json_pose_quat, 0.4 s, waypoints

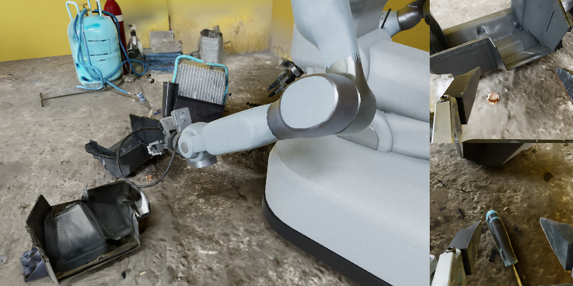R 344 -287 151, 58 42 -70, 61 -79 3, 61. L 376 291 143, 84 -23 -48, -27 -96 -1, 73. Camera -345 839 690, 57 -64 -52, -75 -66 0
{"right": {"position": [0.344, -0.287, 0.151], "rotation": [0.112, -0.869, -0.305, -0.373], "gripper": 0.061}, "left": {"position": [0.376, 0.291, 0.143], "rotation": [0.063, 0.853, -0.121, 0.504], "gripper": 0.073}}

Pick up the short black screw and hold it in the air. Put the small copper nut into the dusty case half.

{"right": {"position": [0.379, -0.320, 0.061], "rotation": [0.149, -0.819, -0.480, -0.277], "gripper": 0.017}, "left": {"position": [0.383, 0.335, 0.055], "rotation": [0.068, 0.897, -0.158, 0.407], "gripper": 0.040}}
